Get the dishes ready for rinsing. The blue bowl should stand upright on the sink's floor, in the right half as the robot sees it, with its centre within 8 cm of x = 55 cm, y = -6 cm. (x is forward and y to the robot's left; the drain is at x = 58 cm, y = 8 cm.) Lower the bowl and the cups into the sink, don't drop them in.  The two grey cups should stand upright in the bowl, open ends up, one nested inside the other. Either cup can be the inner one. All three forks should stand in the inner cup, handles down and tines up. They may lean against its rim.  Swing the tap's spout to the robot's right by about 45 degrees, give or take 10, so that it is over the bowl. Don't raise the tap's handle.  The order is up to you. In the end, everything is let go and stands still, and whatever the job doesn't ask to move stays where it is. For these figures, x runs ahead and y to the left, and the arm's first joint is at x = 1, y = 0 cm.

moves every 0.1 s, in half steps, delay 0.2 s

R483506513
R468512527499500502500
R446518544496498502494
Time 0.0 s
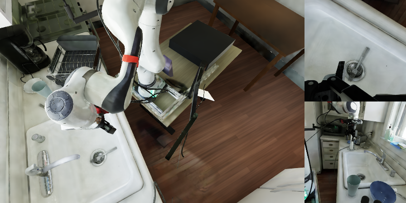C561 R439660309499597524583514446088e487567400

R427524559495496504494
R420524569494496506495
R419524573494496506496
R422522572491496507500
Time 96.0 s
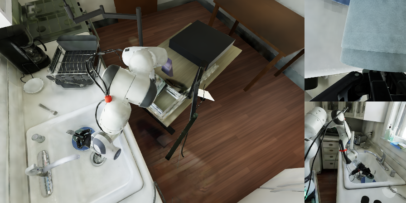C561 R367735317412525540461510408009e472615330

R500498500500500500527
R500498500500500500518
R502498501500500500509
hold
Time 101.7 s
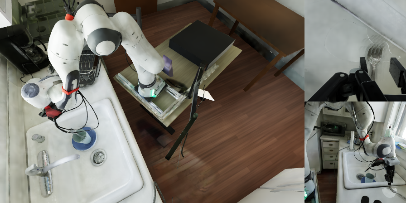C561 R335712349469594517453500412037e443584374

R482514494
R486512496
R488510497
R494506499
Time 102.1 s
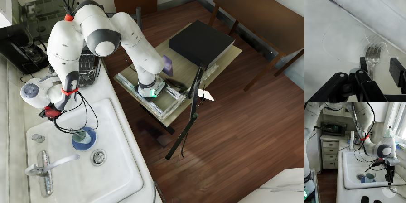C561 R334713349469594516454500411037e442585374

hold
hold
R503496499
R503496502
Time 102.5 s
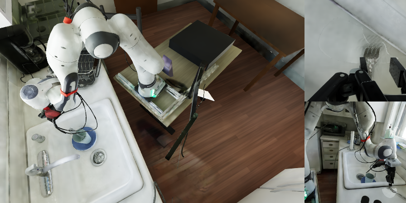C561 R332714348469594516455500411037e441586373

R503496502
R503496502
R503496502
R503496502
R503496502
R503496502
R503498502
R503498502
R503498502
R505500503
R505500503
R505502503
R505502503
R503500502
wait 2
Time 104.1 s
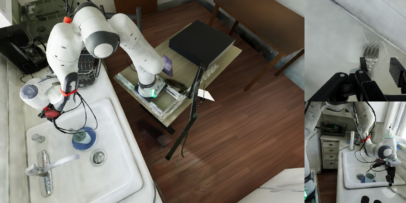C561 R333714349469594516455500411037e441586373

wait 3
R497516501
R496530502
R493542503
R490550501
R485550498
R484546495
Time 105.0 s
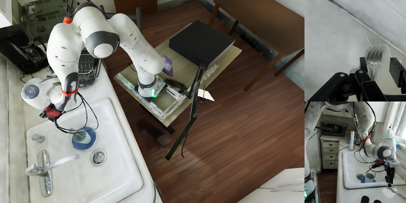C561 R334717350470594517455501411037e440587373

R485536494
R484530493
R482528491
R482530491
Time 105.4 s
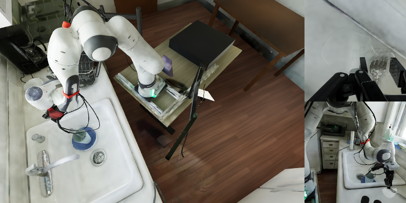C561 R334721350470594517455502411037e438588372

R480532490
R480528490
R481524489
R479518488
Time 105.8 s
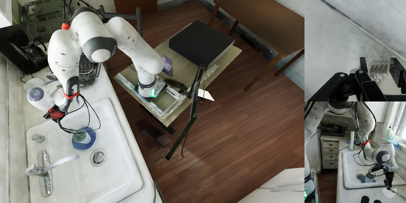C561 R334723351470594517455502411037e437589371

R479514488
R479514488
R479514488
R483514490
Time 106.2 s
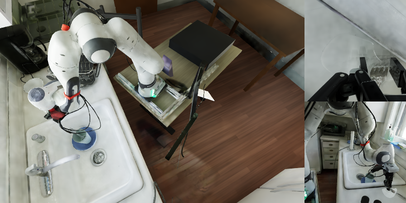C561 R333724351470594516455501411037e437590371

R486512492
R491506495
R497502498
hold
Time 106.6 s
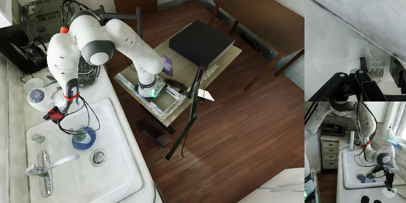C561 R331726350469594516455500411037e435592370

R500500500
hold
hold
R503500502
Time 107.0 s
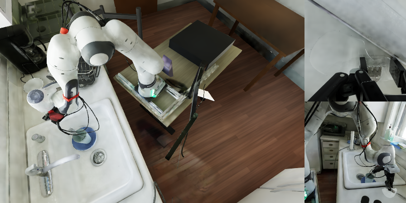C561 R330726349469594516455500411037e435592370

R505500503
R505500503
R509498505
R514498508499500497500
R514498508499500497463
R514498508499500497463
R514498508500500496466
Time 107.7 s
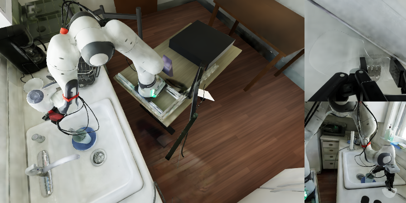C561 R330726349469594516455500411034e435592370

R515500509502500497475
R515500509502500497476
R515500509502500497476
R514500508
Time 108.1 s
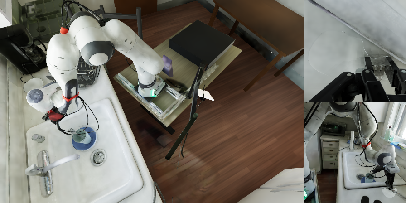C561 R330725349469594515454499411024e435592370

R515500506
R513500505
R510500503
R506500501
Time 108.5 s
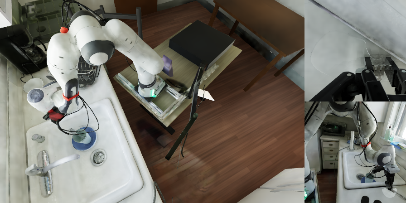C561 R331725350469594515454500411024e435592370

R506500501
R504500500
R504500500
hold
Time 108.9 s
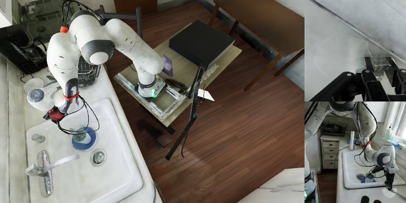C561 R332725350470594516454500411024e435592370

hold
hold
hold
R507480492
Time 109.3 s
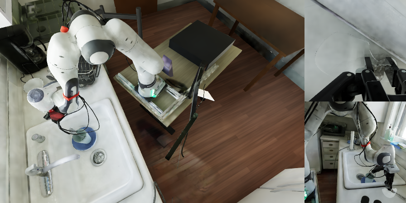C561 R332725350470594516454501411024e436591371

R514460488
R525422478493500489490
R530386469487500478490
R529360466479500469490
R524344468475500464490
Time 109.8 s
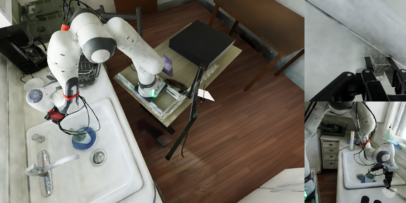C561 R337721348477596516454504411024e438588373

R519354467474502461490
R519370467474502461490
R527394458475502460490
R534412450475502460490
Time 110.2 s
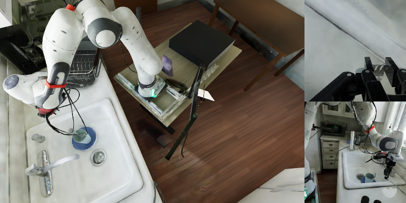C561 R346701343499600505454504411024e444581381

R539430446476502462490
R539442446478504466490
R529454455481504473490
R531464456482506475490
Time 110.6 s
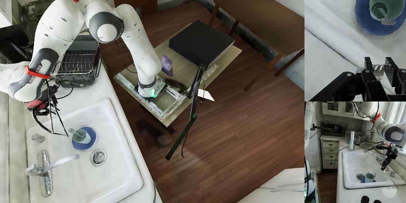C561 R357690336522597494456504410024e445579384

R534470455482506475490
R537474454484506476490
R541474455485506475490
R542476453484506472490
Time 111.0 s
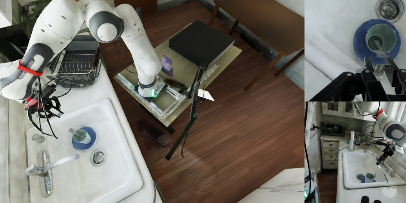C561 R368686329538591486456504410024e445579384

R536478456485508475490
R531488451483508474490
R526498448484508472490
R517506452485508475490
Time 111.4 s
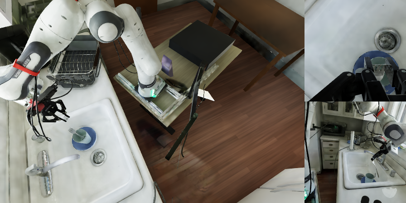C561 R381683322552583479457505410024e444580384

R502520454488508477490
R488526458491508480490
R478526463491508483490
R471524466492508486490
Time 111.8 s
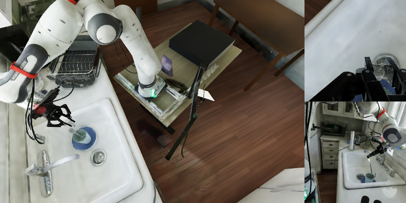C561 R389684315563573474457505410024e442582382

R468520472494508490490
R465516477495506492490
R463514480496506495490
R462514482496506495490
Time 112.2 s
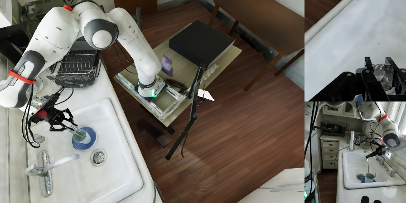C561 R391687311569566471457505410024e438585380

R460516481498508496490
R460518481498508496490
R460516485499508497490
R459512490498508499490
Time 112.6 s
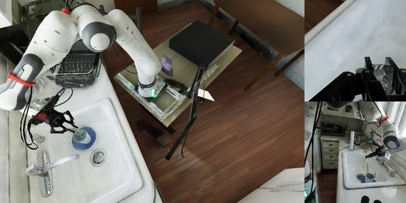C561 R392688309571564470457504410024e436587380

R459510494500508500490
R458506496501508503490
R458506496501508503490
R458506496501506503490
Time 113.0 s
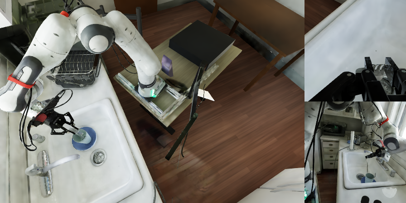C561 R392689308572562469457505410024e434588379

R463506496502506501490
R474506496
R488506497
R498502496
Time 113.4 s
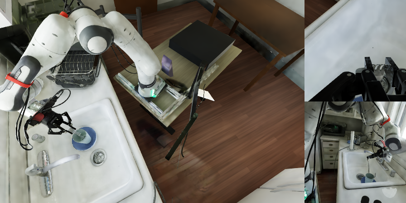C561 R387689308570563467455503411024e433589379

R504498498
R505496499
R504496500
R503496502
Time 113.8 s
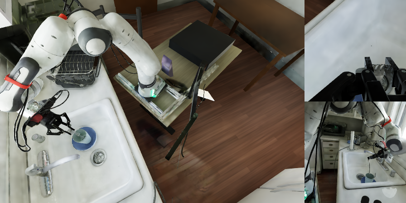C561 R387690307571563467455504411024e432591379

R502498504
R502498504
R502498504
R502498504
R502498504
R502498504
R502498504
R502500504
R502500504
R502502504
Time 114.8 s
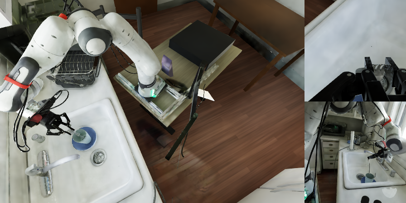C561 R387690307571563467455505411024e432590379

R502502504
R502502504
R499524506
R496544507
R490572508
R482596508
R480586502
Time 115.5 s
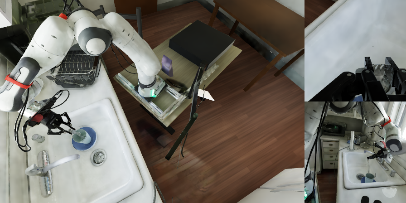C561 R387692308571562467454506411024e431591378

R476594502
R472592500497498505490
R472576497496498507490
R472574497496498507490
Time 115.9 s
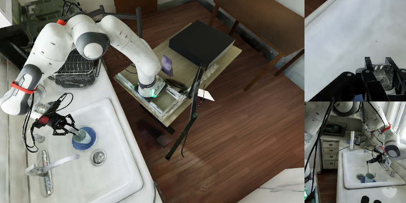C561 R387703310572562468454507412024e428595377

R470568496496498507490
R469564493497498505490
R469558493497498505490
R470550492497498505490
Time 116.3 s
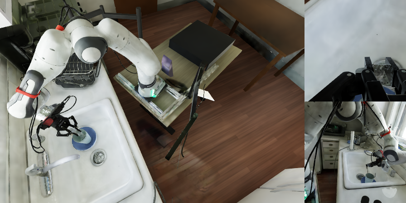C561 R386711311571562468454507412024e425598376

R472546493495498504490
R472542493495498504490
R472540493494498506490
R472540493496498507490
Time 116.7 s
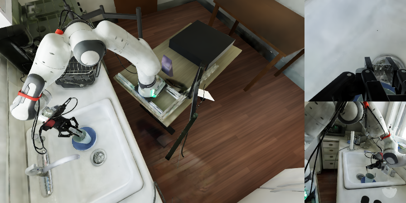C561 R385715311572562468454507412024e424601375

R474540494497498505490
R475538492497498505490
R476532493495498504490
R476528493495498504490
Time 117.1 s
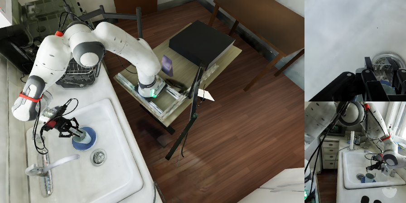C561 R385718312571562468454507412024e422603375

R476524493495498504490
R477520491497498505490
R477520491497498505490
R479520492497498505490
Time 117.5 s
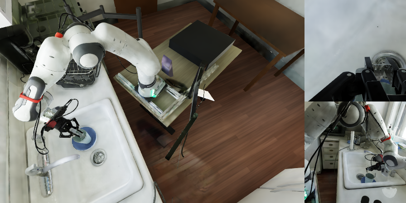C561 R384719312571562467454507412024e422604375

R482518494497498505490
R489516496
R493508496
R497502498
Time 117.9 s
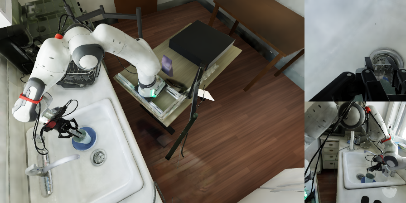C561 R382721311570563467454505411024e421605374

hold
R503496499
R504496500
R504496500
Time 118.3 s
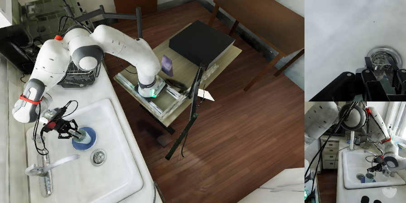C561 R381722311570563467454504411024e420606374

R503498502
R503498502
R503498502
R503498502
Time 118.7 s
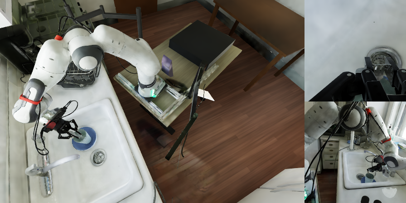C561 R382722311570563467455504411024e420606374

R503498502
R503498502
R503498502
R503498502
R503498502
R503498502
R503498502
hold
R502498501500500500515
R500498500500500500515
R500500500500500500515
R500500500500500500509
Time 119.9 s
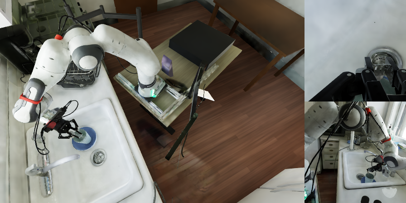C561 R382721311570563467454504411030e421606374

hold
hold
hold
hold
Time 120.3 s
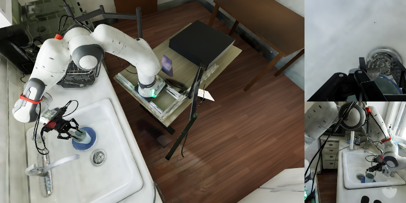C561 R382721311570563467454504411039e421605375

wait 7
R487482506
R475462511
R464434530502496501500
R456408546504490500500
R468410558514478504500
R479424562521468508500
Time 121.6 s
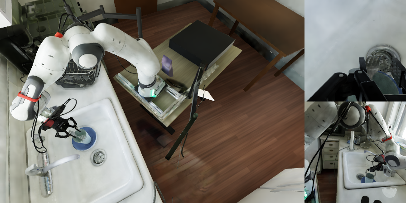C561 R378716314569565468455504411039e421603376

R494444564526460511494
R504458563529456510494
R509466563531454511495
R511470564531454511500
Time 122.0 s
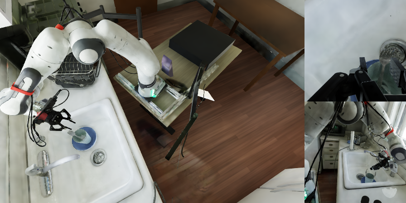C561 R375707323569571484468510406035e423600377

R509472563528454512500
R507472562528452512500
R507476567529452510500
R508478568529452510500
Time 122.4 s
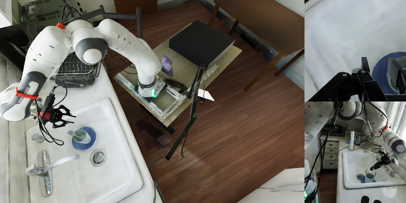C561 R376704333562577513490525404032e428597374

R510482573527452509500
R511484576527454509500
R508488580527454509495
R504494579526454511495
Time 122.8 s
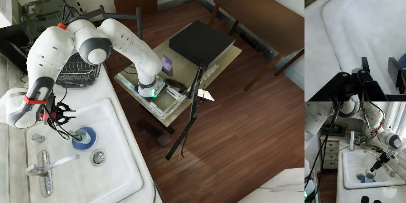C561 R376702342550577538509539408032e432594371

R501500580525452513495
R500504582525452513500
R500506586525452513500
R498508590526452511500
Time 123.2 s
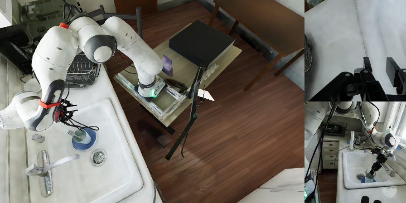C561 R375703353534573559525554419027e437591370

R499510592526454511500
R496512593526454511500
R495514595525454513500
R494516592526456515500
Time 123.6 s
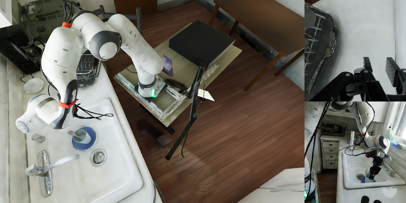C561 R373705365513565575539566436027e442587370

R498508566517470510500
R500506558517472510495
R495502551515474509495
R490500548516474512500
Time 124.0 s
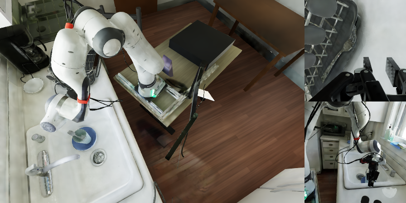C561 R373709376494556582546575452025e445585370

R492502544514476511500
R494500538513480510500
R493496531510484506500
R494494526509486505500
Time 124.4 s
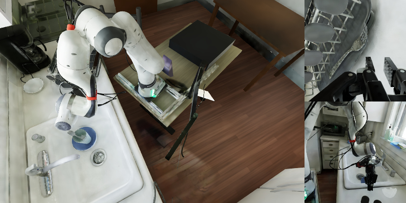C561 R372711383480549585547581465021e446584370

R490492524508488507500
R489490522506490506500
R490492520506492506500
R490492520506492506500
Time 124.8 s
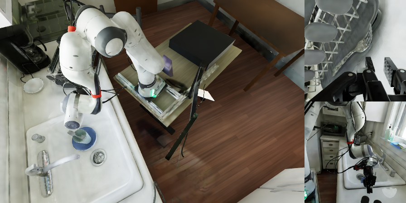C561 R372712386473545585548583471021e446584370

R491490515506494506500
R491488511504496505500
R491488507
R490488506
